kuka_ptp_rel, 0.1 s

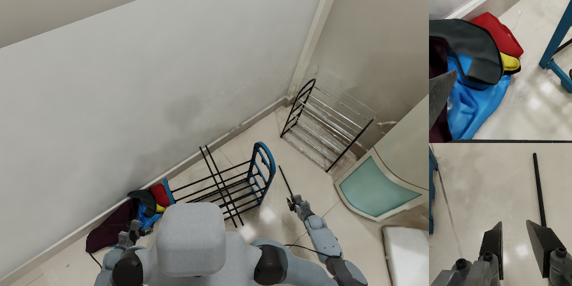R joints -89 29 21 77 47 2 -15, 405 -524 160, 72 12 -68, 26 -96 11, 25. L joints 118 -62 -48 -114 -25 9 18, 291 325 228, 77 -23 -60, -26 -96 4, 101. Camera -90 -47 1591, 54 -2 -84, -4 -100 0

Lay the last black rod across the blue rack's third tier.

R: PTP_REL {A1 5.11, A2 1.88, A3 -2.32, A4 -4.75, A5 -2.23, A6 -0.94, A7 -1.31}
R: GRIP(26.1)
